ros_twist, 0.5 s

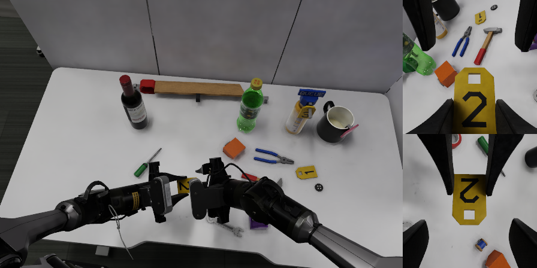R 235 17 193, 29 52 -80, 86 22 46, 70. L 243 73 153, 45 -74 -51, -87 -21 -45, 37. Camera -4 -7 938, 46 5 -89, 12 -99 0

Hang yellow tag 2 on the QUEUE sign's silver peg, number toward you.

right_twist: {linear: {x: 0.010, y: 0.021, z: -0.024}, angular: {x: 0.00, y: 0.00, z: 0.00}}
right_gripper: {position: 0.070}
left_twist: {linear: {x: 0.000, y: 0.000, z: 0.000}, angular: {x: 0.00, y: 0.00, z: 0.00}}
left_gripper: {position: 0.026}
